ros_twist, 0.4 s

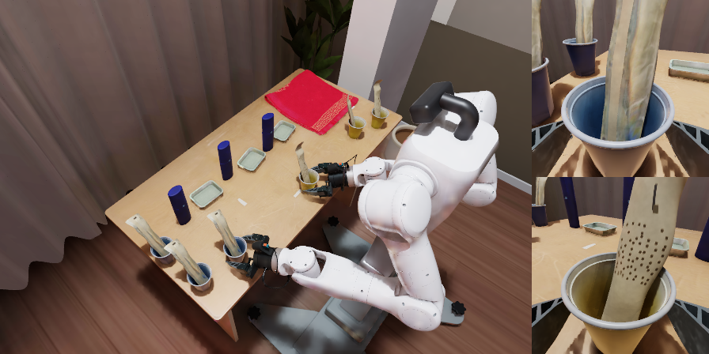R 348 -6 46, 78 53 -35, 56 -83 0, 81. L 351 377 40, 89 31 -34, 33 -94 0, 81. Camera -68 697 1082, 41 -47 -78, -75 -66 0

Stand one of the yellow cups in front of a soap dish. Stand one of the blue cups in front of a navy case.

right_twist: {linear: {x: 0.001, y: 0.000, z: 0.000}, angular: {x: 0.01, y: -0.01, z: 0.00}}
right_gripper: {position: 0.049}
left_twist: {linear: {x: -0.001, y: -0.002, z: 0.000}, angular: {x: 0.00, y: 0.00, z: 0.00}}
left_gripper: {position: 0.048}
